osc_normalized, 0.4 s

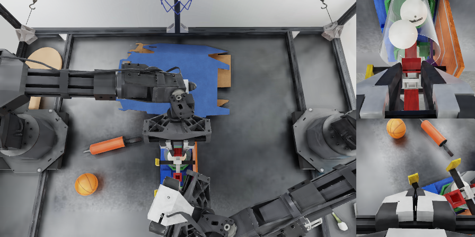R -162 34 145, 23 57 -79, 94 -35 2, 0. L -54 5 142, -44 -1 -90, 1 -100 0, 20. Camera -127 0 688, 29 1 -96, 0 -100 -1

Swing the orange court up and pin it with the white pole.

[-0.002, -0.002, 0.010, 0.000, 0.000, 0.000, 1.00, -0.019, 0.002, 0.004, 0.000, 0.000, 0.000, 0.80]
